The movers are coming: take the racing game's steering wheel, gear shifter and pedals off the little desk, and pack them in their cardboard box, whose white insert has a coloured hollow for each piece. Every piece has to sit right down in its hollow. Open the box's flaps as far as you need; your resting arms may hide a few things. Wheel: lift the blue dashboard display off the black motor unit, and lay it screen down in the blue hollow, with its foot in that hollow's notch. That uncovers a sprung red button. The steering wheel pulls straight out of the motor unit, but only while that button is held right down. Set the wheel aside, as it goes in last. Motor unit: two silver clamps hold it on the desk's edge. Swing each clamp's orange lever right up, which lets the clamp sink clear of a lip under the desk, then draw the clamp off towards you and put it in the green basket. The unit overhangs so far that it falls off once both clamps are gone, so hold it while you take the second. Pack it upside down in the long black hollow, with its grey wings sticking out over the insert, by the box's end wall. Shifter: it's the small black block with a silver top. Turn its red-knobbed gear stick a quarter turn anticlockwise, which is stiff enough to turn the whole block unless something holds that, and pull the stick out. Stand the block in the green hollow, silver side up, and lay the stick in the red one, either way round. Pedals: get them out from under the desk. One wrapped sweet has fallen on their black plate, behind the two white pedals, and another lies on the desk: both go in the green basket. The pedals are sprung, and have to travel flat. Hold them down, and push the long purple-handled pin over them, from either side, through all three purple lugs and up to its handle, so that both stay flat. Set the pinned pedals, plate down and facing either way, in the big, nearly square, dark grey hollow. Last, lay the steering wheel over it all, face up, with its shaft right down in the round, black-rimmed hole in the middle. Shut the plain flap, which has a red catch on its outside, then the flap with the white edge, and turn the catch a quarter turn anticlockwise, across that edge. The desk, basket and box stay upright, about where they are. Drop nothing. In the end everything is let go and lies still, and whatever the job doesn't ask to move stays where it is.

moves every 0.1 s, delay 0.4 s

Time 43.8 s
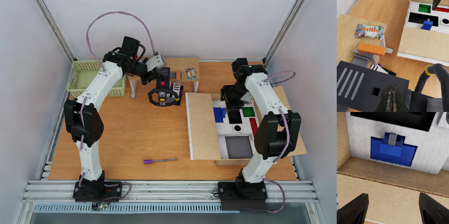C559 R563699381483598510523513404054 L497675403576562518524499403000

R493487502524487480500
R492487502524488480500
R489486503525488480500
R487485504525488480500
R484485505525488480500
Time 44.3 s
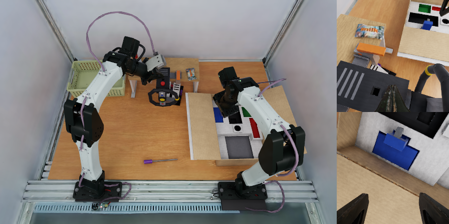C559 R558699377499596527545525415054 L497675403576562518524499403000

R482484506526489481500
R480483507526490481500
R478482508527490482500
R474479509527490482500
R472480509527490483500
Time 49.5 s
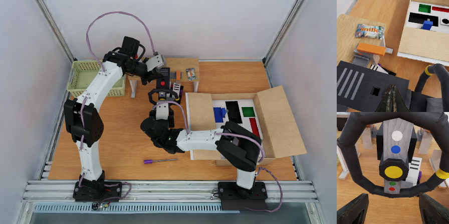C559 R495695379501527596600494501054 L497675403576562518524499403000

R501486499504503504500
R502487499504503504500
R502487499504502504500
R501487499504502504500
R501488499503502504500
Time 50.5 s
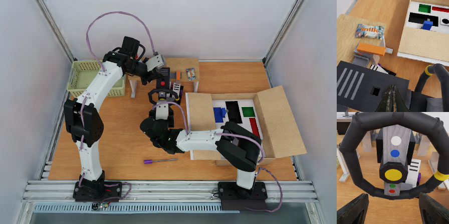C559 R495694379502525597600495500054 L497675403576562518524499403000

R502488499503502503500
R502488499503502503500
R502488499503502503500
R502488499503502503500
R502489499503502503500
R501489499503502503500
R501491499502501503500
R501492500502501503500
R500492500501501503500
R500492500501500503500
R500493500
R501493500
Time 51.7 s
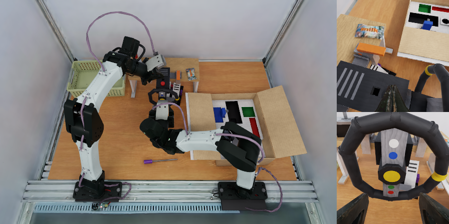C559 R495693379503524597600496498054 L497675403576562518524499403000

R501493499
R501494499
R501494499
R501494500
R501494500
R501494500
R501494499
R501494499
R501494500
R501494500
R500495511501501503500 L498509500
R499496522500501504500 L497519500
R499498531500501504500 L497525500
R498503534 L498520501
R499510527 L499506504504501498500
R497512521498498499500 L499501504505500498500
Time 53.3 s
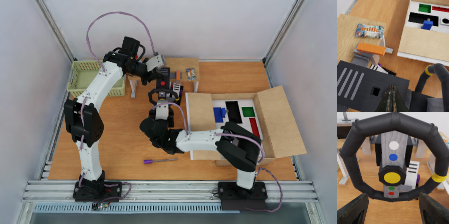C559 R495692380503523597600498498054 L496678403576563517524498403000

R495510517498497499500 L498502502504500499500
R495508518 L496506500
R497508518 L496506500
R498508515 L496506499
R497507510 L495509499
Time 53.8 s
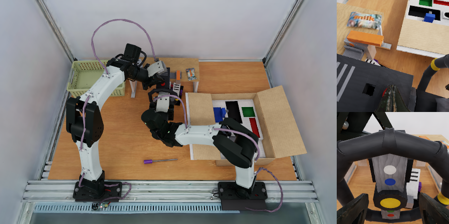C559 R495691388504522597600500496054 L497684403577562517523498403000

R497506508 L495512498
R497506506 L494515498498499503500
R497506506 L494517498498499503500
R497506506 L494517498497499504500
R497506506 L493517497497499504500
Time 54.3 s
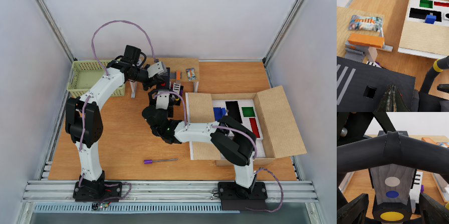C559 R495692391504523597600500496054 L497684404578559518522500403000

R497506506 L493517497496498505500
R498507506 L493517497496498505500
R498507506 L493517497496498505500
R498506506 L493517497496498505500
R499505505 L493517497496498505500
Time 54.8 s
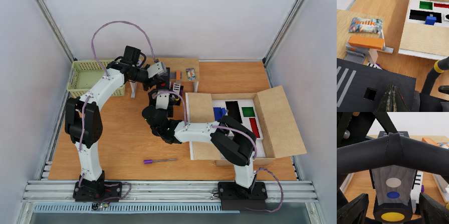C559 R495692391504523597600500496054 L498684404579558518522501402000

R499504505 L493517497496498505500
R499504504 L493517497496498505500
R499504504 L493516497496498505500
R500504505 L493516497496498504500
R500504505 L494515497495498504500
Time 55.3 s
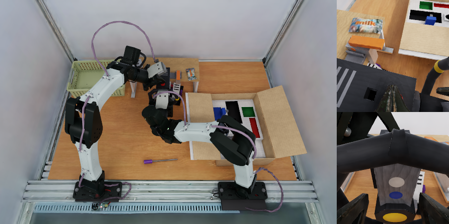C559 R495692392503523597600500497054 L498684404579558518522501402000

R500504505 L494515497495498504500
R500504504 L494515497495498504500
R499504504 L494515497495498504500
R499504504 L494515497495498504500
R499503503 L494515497495498504500
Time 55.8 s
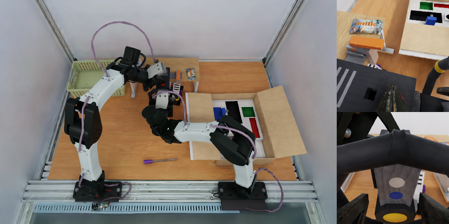C559 R495692392503523597600500497054 L498684404580558519522503402000

R499503503 L494515497495498505500
R500502503 L494515497494498505500
R500502503 L494515497494498505500
R500502503 L494515498495498504500
R500502502 L494515498495498504500
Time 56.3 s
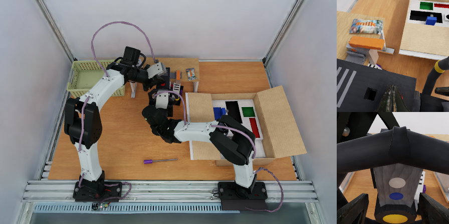C559 R495693392503524597600500497054 L498684404580557519522503402000

R500502502 L494515498495498504500
R499502502 L494515497495498505500
R500502502 L494515497494498505500
R500502502 L494514498495498504500
R500502502 L494514498495498504500
R500502502 L494514497495498504500
R500502502 L494514497495498504500
R500502501 L494514497495498504500
L494514498495498504500
L494514498495498504500
L494514497495498504500
R499500500500500500466 L494514497495498504500
R499500500500500500466 L494514497495498504500
R500500500500500500478 L494514498495498504500
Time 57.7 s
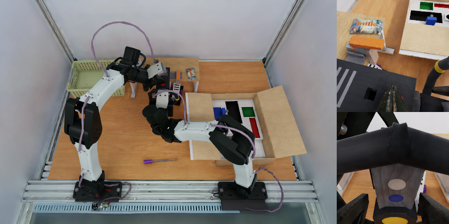C559 R495693393503524597600500497054 L498684404580557519522503402000

R499500500500500500485 L494515497495498504500
R499500500500500501485 L494515497495498504500
R499500500500500500485 L494514497495498504500
L494514498495498504500
L494514498495498504500
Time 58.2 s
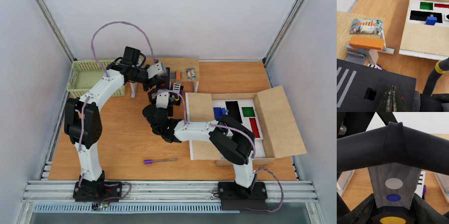C559 R495693393503524597600500497036 L498684404580557519522503402000

L494515497495498504500
L494514497495498504500
L494515497495498504500
L494514498495498504500
L494514497495498504500
L494514497495498504500
L494514498495498504500
L494515497494498505500
L494514497495498504500
L494514497495498504500
L494515497494498504500
R499501493 L494514497494498504500
R499501486 L494514497495498504500
R499501477 L494514497495498504500
R501502471 L494514497494498504500
R501502466 L494515497494498504500
R501502465 L494515497494498505500
R502502467 L494514498495498504500
R503501470 L494514498495498504500
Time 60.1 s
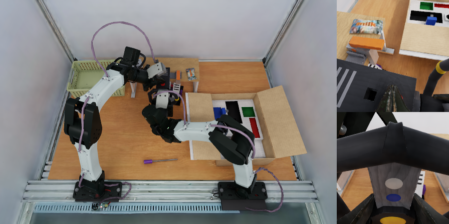C559 R495693392504523597600499496036 L498684404580557519522503402000

R503501473499497500490 L494514497494498504500
R503500475499497500490 L494514498494498505500
R503500475499497500490 L494514498495498504500
R503500476 L494514497495498504500
R504499478 L494514497495498504500
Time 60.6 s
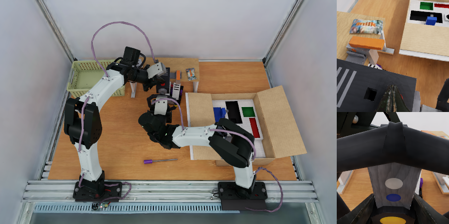C559 R494694385506522597600500494036 L498684404580557519522503402000

R508496484 L494515497494498505500
R511494489 L494515497494498505500
R512493491 L494514497494498504500
R511492491 L494514497494498504500
R511492491 L494514497494498504500
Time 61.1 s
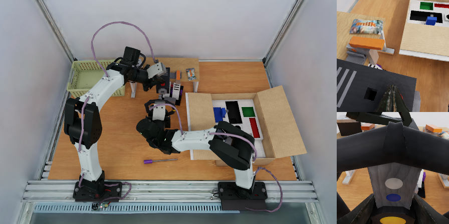C559 R492696380502524597600498498036 L498684404580557519522503402000

R511492491 L494514497494498504500
R511492491 L494514497494498504500
R511492491 L494514497495498504500
R511492491 L494514497494498505500
R509492492 L494515497494498504500
R506493495 L494514497494498504500
R504497498 L494514497495498504500
R504501500 L494515497494498504500
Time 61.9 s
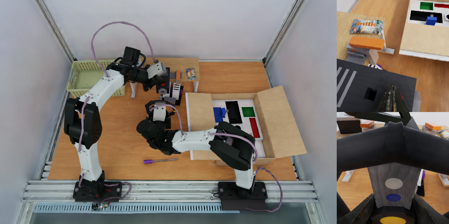C559 R493696379502524597600498498036 L498684404580557519522503402000

R504502500 L494515497494498505500
R504502500 L494514497494498505500
R504502500 L494514497494498504500
R504502500 L494514497494498504500
R504501501 L494514497494498504500
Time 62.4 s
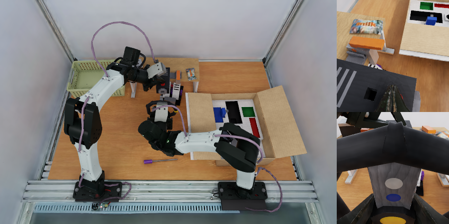C559 R494694377501524597600501499036 L498684404580557519522503402000

R503501501 L494514497495498504500
R503501500 L494514497495498504500
R503501501 L494515497494498505500
R503501501 L494514497494498505500
R502501501 L494514497494498504500
R502501501 L494514497494498504500
R502501501 L494514497494498505500
R502501501 L494515497494498505500
R502501501 L494515497494498504500
R502501500 L494514497494498504500
L494514497494498504500
L494514497494498505500
L494514497494498504500
L494514497494498504500
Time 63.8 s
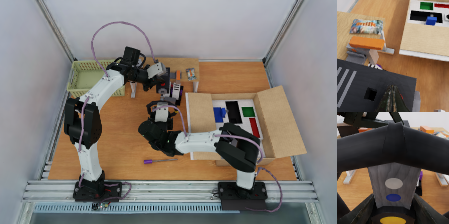C559 R494694377502523597600501497036 L498684404580557519522503402000

R513495500497499494490 L494503497494498504500
R526489501495497490490 L494492497494498504500
R538482501493496486490 L494481497494498505500
R542476502492494485490 L496471499496499503500
R543477506490494484490 L497465499
R541486505489493481490 L500459499501500499500
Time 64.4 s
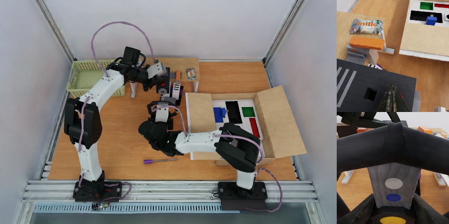C559 R497694376504524597600497497036 L497684404579559519522502403000

R539493505487492479490 L498463499506497499500
R539496504486491477490 L496469499510494500500
R538497504487490478490 L495476499512492500500
R539496506487490479490 L495472499516489499500
R539497507486490479490 L495465504522487497500
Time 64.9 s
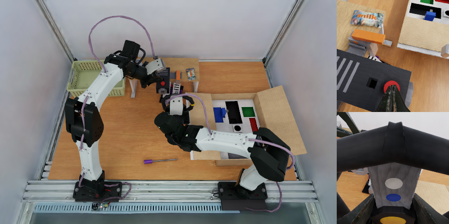C559 R514681377505530595599483500036 L495679403573566517526497403000

R534498507487490480490 L498463506523487496500
R533499509486489480490 L500463509524487495500
R532496512487488480490 L501464513525485494500
R529494513488489483490 L501466513524486493500
R528490517489489484490 L501465513524485491500
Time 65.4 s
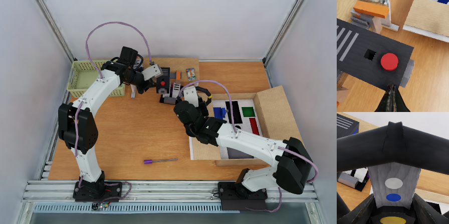C559 R531676380509540591592462507036 L488686399563573529538504407000

R526488520490488485490 L501461515526485490500
R523488520491488487490 L501459515525486489500
R525490523492488486490 L502458514525485488530
R524491525492487486490 L502456515526485486530
R521491526493487487490 L502457513525486486524
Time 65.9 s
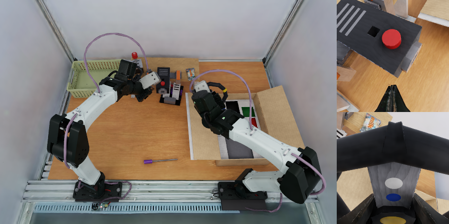C559 R547677384515551585580444520036 L484690397553570548552518416000

R521494531492488487490 L502456513525486485500
R519499535491487486490 L502454514526485484500
R518502536491487487490 L502453514525486483500
R520504538492488487490 L502453513525486482500
R520504539493488487490 L502451513525486481500
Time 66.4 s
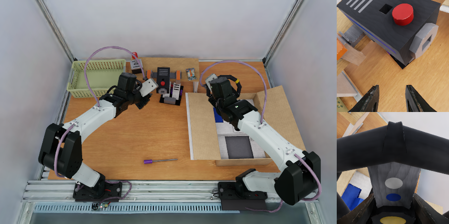C559 R561676390520556580567433530036 L480694396543562565565528430029

R520503542494488487490 L502452512525486481500
R520504545494488488490 L502451511525487480500
R519503547496488488490 L501450511526487479500
R519502549497488488490 L500450510526487478500
R511498540500490493490 L503449510523490481500
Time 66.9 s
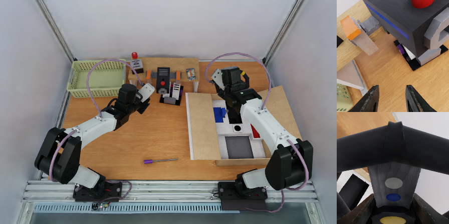C559 R573681401527564572551427545036 L476697396534551579577533446029

R512497541501490493490 L504449510522491480500
R514498544501490492490 L503452510522491479500
R519500551500490491490 L501459507522490479500
R515499544501492493490 L503463506519492481500
R515501543501492493490 L504463506519492481500
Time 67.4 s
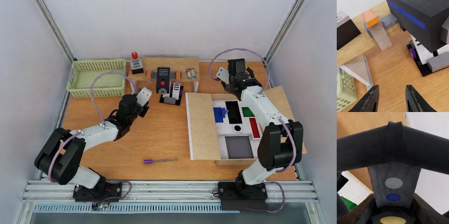C559 R582687411532568566536426558036 L473696396525537589587532462029

R514501544501491492490 L503460506520491479500
R519502551501491491490 L501462505521490478500
R516501543502493493490 L502464505518493480500
R511506542502494494490 L501463505519492478500
R505507545502494495490 L500462504520492477500
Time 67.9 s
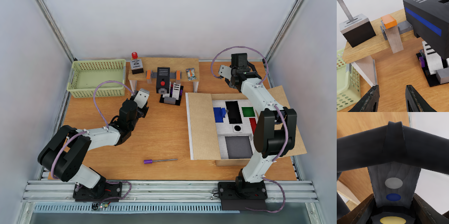C559 R588692421536568564522427565036 L471697396517525595593527476029

R504504548504495496490 L501464503520492477500
R499510549505496498490 L506466506519493478500
R496514546505498499490 L511463511519494479500
R494511544506498500490 L514461512518495480500
R492514545506499500490 L524459520517497482500
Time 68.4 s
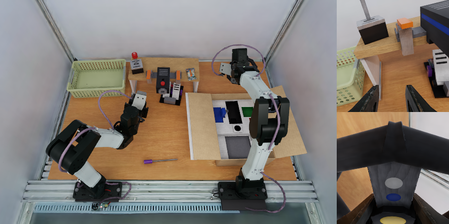C559 R592698434538568563512429569036 L469699396508516598598519489029

R490517544506499501490 L533454527516499483500
R490512538506498501490 L532455526515501485500
R489519530506498502490 L524460517513502487500
R491522522506498502490 L514466508511502488500
R493516521507499502490 L511467505510502489500
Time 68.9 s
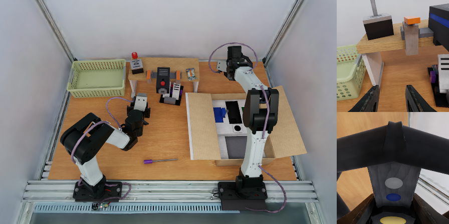C559 R592707446540568562511430570036 L472699399501509600599512498029

R494518520507499502490 L512467505510502489500
R494520517506499502490 L512467505510502489500
R494520516506499502490 L512467505510502489500
R494519514505499502490 L513467505510503489500
R495519512504499502490 L513467505510503489500
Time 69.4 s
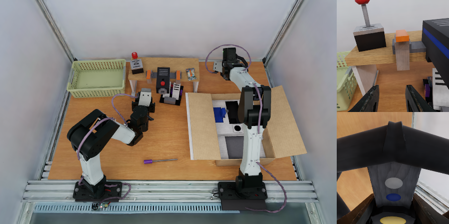C559 R590715451540567562510429570036 L474697402500506600599511499029

R495516510504499503490 L513467506510503489500
R495515509504498503490 L513467505510503489500
R496515509504499503490 L513467505510503489500
R495516509504499503490 L513467505510503489500
R495516509503498503490 L513467505510503489500
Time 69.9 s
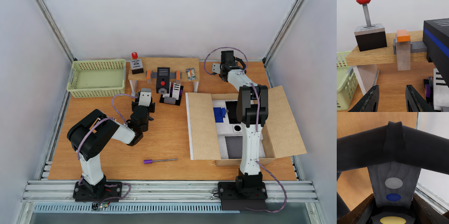C559 R590720453540566563510428569036 L474697402500506600599510499029

R495515508503498503490 L513467505510503489500
R496512508503499503490 L512469505510503490500
R496510508503499503490 L508476503508502492500
R496509508503499503490 L504485501505502495500
R496509508503499503490 L502491500503501497500
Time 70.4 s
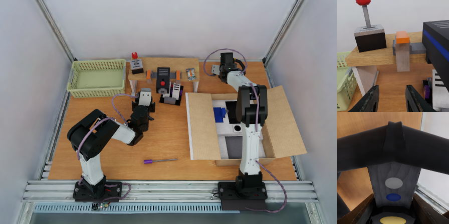C559 R590722453540566564510428569036 L475695403500504600600508499029

R496508508503498503490 L502493500502501498500
R495508508503498503490 L502493500
R496507507503499503490 L502493500
R496506507503499503490 L502493500
R496505506502499503490 L502493500
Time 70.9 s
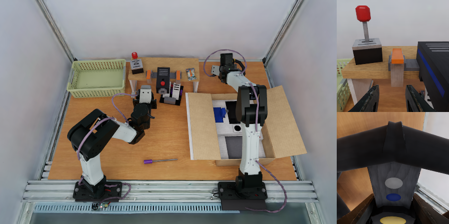C559 R590723453540566564510428568036 L477691404501499600600502499029

R496506506502498502490 L502493500
R496505506502498502490 L502493500
R496504506502498502490 L502494500
R496505505502498502490 L502494500
R496505505502498502490 L501495500
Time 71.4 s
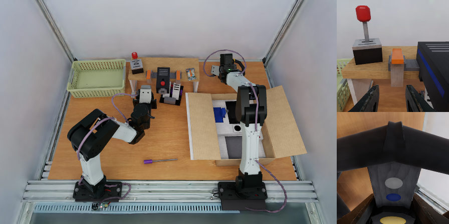C559 R589724454540565564510427568036 L477691404501499600600502499029

R496505505502498502490 L501496500
R496505505502498502490 L501496500
R496505505502498502490 L501496500
R496505504501498502490 L501496500
R496505504 L501497500
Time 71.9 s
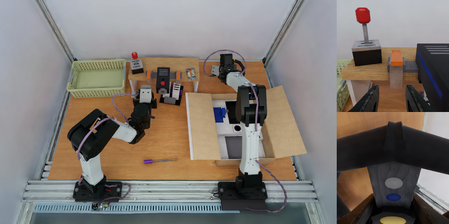C559 R589724454540565564510427567036 L477690404501499600600502499029

R496505503 L501497500
R496505503 L501497500
R496504504 L501497500
R496504504 L501497500
R496504504 L501497499
R496504504 L500497499
R496503504 L500498499
R496502504 L500498500
R497502503
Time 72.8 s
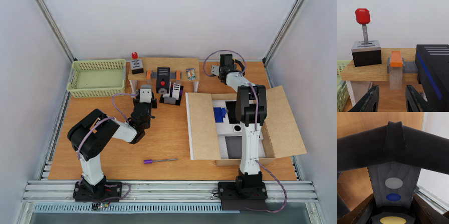C559 R589724454540565565510426567036 L477690404501498600600501499029

R497501502
R498501501
R498501501
hold
hold
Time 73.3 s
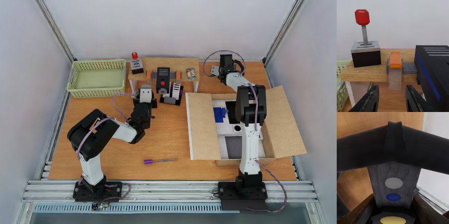C559 R589725455539564566510426566036 L477690404502498600600501498029

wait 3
R499501500500500501519 L501497510
R500501500500500500519 L503495520
R500501500500500500517 L503496528
L502506530497499502500
L499520530494499505500
L500529529492499506500
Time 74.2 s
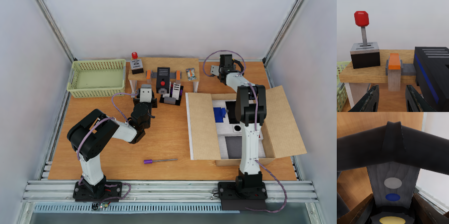C559 R588725455538565566510426567053 L479686405503495600600499497029

R500494498 L500529520492500506500
R499489497 L500527512493500506500
R496485491 L502526505493501505500
R493479485 L502525504493501505500
R490474479 L502525504493501505500
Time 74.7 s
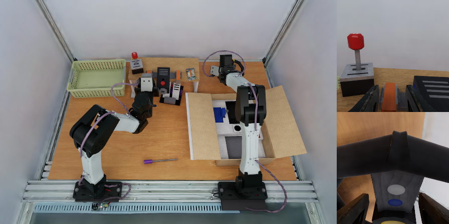C559 R588725455538565566510426567054 L479681415501491600600497499029

R489466474 L502525504493501505500
R490458472 L502525504493501505500
R491456469501503499500 L502524504494501505500
R492460466500503499500 L502522504494501504500
R493464464499504499500 L501519503495500503500
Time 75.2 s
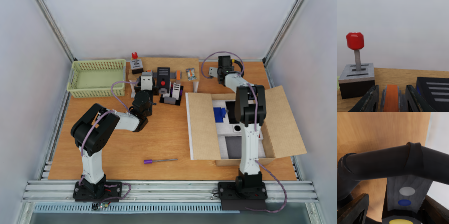C559 R585725452536566566509427568054 L479682416501492600600497499029

R498475470498504498500 L501517503496500503500
R503483478498504498500 L500516503496500503500
R502482473502505500500 L501516502496500503500
R499478463506506503500 L500515502496500503500
R494468454510506505500 L500515502496500503500
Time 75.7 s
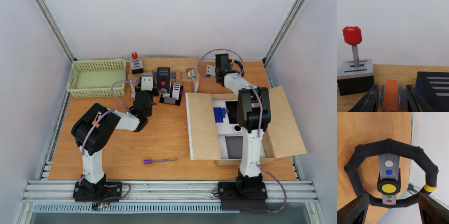C559 R578712445535564568510425566054 L479684416501494600600498498029

R493460469513505504500 L501515502496500503500
R492454474516506506500 L500515502496500503500
R493459473517507507500 L500515502496500503500
R493466462516507508500 L500515502496500503500
R496472470512506506500 L500515502496500503500
